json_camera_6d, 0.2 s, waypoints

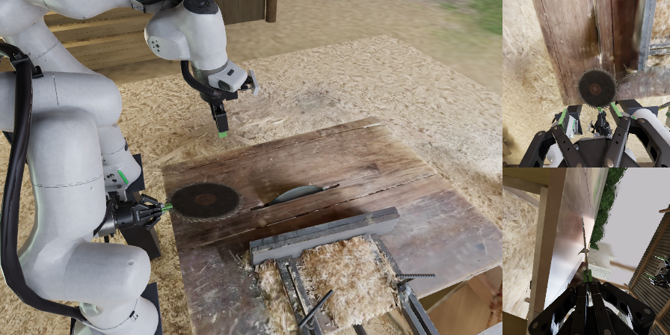R -280 135 1008, 89 -17 42, 0 -92 -38, 4. L -94 -123 875, 2 60 80, 29 76 -58, 88. Camera 899, 0 -69 -72
{"right": {"position": [-0.280, 0.135, 1.008], "rotation": [-0.451, -0.342, 0.824, 0.004, -0.924, -0.382], "gripper": 0.004}, "left": {"position": [-0.094, -0.123, 0.875], "rotation": [0.956, -0.248, 0.159, 0.293, 0.759, -0.581], "gripper": 0.088}}

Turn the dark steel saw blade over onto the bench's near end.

{"right": {"position": [-0.284, 0.147, 1.017], "rotation": [-0.422, -0.422, 0.802, -0.009, -0.883, -0.470], "gripper": 0.000}, "left": {"position": [-0.079, -0.149, 0.890], "rotation": [0.951, -0.240, 0.194, 0.308, 0.727, -0.613], "gripper": 0.087}}
